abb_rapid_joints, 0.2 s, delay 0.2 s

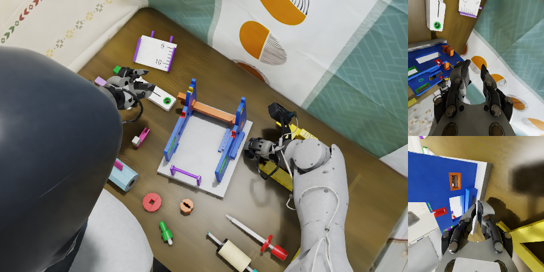R joints -24 -58 6 -52 23 -17 56, 470 -109 36, -2 71 -70, 29 -67 -68, 2. L joints 90 -69 -66 -133 -67 24 64, 421 178 221, 82 -2 -57, 50 50 71, 21. Camera 113 -203 1105, 28 19 -94, 55 -83 0
T_ROB_R: MoveAbsJ [-24.1,-57.9,6.0,-52.2,23.1,-16.6,55.8], vmax, fine, tool0;
T_ROB_R: g_MoveTo 2.3;
T_ROB_L: MoveAbsJ [89.5,-68.9,-66.4,-133.2,-67.5,23.7,64.2], vmax, fine, tool0;
T_ROB_L: g_MoveTo 20.6;

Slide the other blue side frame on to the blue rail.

T_ROB_R: MoveAbsJ [-25.3,-58.7,9.4,-52.0,20.9,-15.8,56.3], vmax, fine, tool0;
T_ROB_R: g_MoveTo 0.8;
T_ROB_L: MoveAbsJ [94.2,-54.8,-70.4,-134.9,-66.0,29.3,51.3], vmax, fine, tool0;
T_ROB_L: g_MoveTo 21.1;
